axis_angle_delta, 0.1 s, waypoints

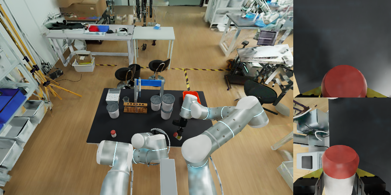R 535 -205 57, -57 22 -79, 81 -4 -59, 41. L 520 -36 52, 47 -43 -77, 85 0 52, 40. Camera -98 51 1269, 67 2 -75, 4 -100 0

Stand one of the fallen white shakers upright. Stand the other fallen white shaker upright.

right position: 0.8 -0.7 -0.6; rotation: 0.91 -0.04 0.41 30.5; gripper: 2.5
left position: 0.3 0.3 1.0; rotation: 0.30 -0.42 -0.86 38.7; gripper: 2.5
